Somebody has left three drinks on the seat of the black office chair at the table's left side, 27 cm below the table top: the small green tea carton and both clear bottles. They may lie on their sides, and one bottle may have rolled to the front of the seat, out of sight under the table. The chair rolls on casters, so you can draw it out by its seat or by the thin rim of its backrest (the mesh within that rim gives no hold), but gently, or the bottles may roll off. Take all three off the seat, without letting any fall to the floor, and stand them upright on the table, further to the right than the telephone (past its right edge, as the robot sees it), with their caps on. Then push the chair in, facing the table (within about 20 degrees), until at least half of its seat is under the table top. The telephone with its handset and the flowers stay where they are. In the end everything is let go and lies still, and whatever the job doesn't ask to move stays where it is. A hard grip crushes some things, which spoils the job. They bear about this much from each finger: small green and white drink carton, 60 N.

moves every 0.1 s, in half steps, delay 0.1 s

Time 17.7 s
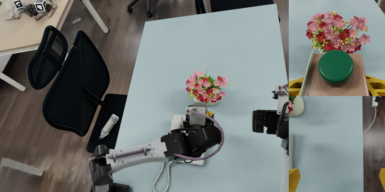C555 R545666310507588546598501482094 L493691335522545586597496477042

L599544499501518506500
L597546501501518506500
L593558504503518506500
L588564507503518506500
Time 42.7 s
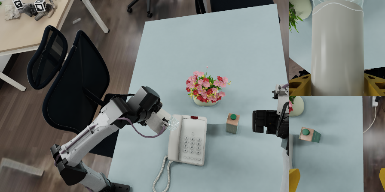C555 R545666310507588546598501482094 L444685342510588546423536448051

L581510475520524517490
L583510475522522517490
L585510473523522519490
L583514473523522519490
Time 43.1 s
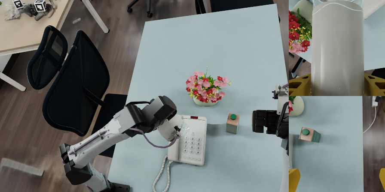C555 R545666310507588546598501482094 L459683336513583555414536465051

L583518473525522521490
L583518471527522521490
L583518473527520521490
L583520471527520523490
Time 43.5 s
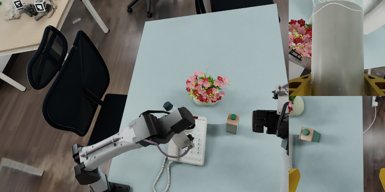C555 R545666310507588546598501482094 L470683330515578561408534479051

L583524469529518522490
L579526469529518524490
L576532468530518526490
L574536468532518526490
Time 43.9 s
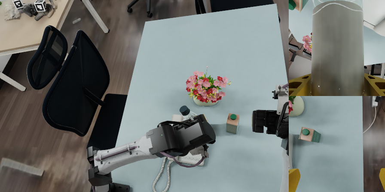C555 R545666310507588546598501482094 L484683325518570569405530494051

L572546468534518530490
L574552466534516532490
L571564470536516531490
L563576472537514533490
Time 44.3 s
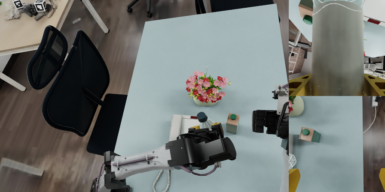C555 R545666310507588546598501482094 L497688319519561577402519509051

L548586480533510536490
L534588485531508534490
L523574491523504525490
L509568495517502520490
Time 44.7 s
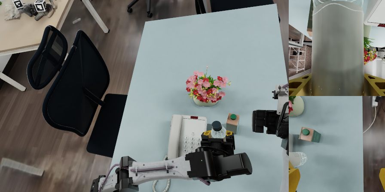C555 R545666310507588546598501482094 L503696316517554583402508516051

L501574494512502517490
L499584492508500517490
L493578491507500519490
L497562490506500513490
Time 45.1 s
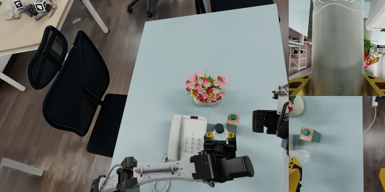C555 R545666310507588546598501482094 L504702317517551584401505516051

L497566490506500513490
L497564490506500513490
L497562490506500513490
L497562490506500513490
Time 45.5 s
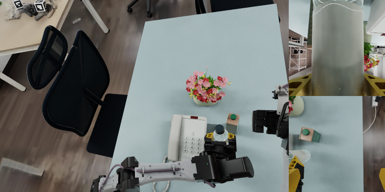C555 R545666310507588546598501482094 L504705317517551584401506516051

L495562491506500515490
L495558491506500515490
L495556491506500515490
L497554490506500513490
